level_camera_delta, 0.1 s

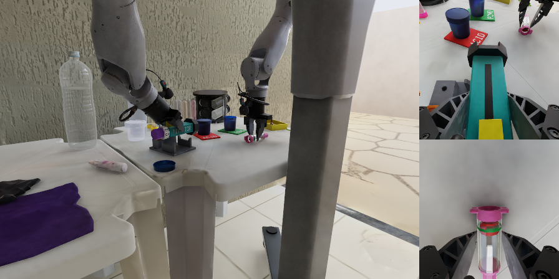R 167 240 895, -1 100 0, -57 0 82, 28. L -106 190 783, 46 72 52, 77 -3 -64, 40. Camera 254, 0 27 96, 100 1 0

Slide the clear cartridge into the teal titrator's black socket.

R500500500500500500472 L532463517488496492460
